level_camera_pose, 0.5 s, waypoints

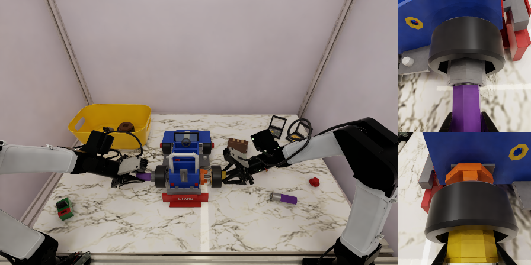R 101 588 442, -87 49 -7, -2 10 99, 39. L -206 588 439, 70 67 23, 4 29 -96, 28. Camera 647, 1 65 76, 100 -1 0
R525647361413549493498510599039 L448647360570567523504529404028

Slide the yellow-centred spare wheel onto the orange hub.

R520647361413550494498509600000 L449647360570567523504529404000
